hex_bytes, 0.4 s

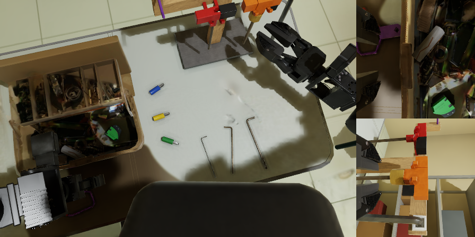R 230 637 388, -72 -1 70, 70 1 72, 22. L -250 747 -4, 2 100 9, 97 -5 25, 46. Camera 780, 0 97 23, 100 0 0

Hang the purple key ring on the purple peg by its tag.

800800800800800800B8D83672683A82B7A6767705
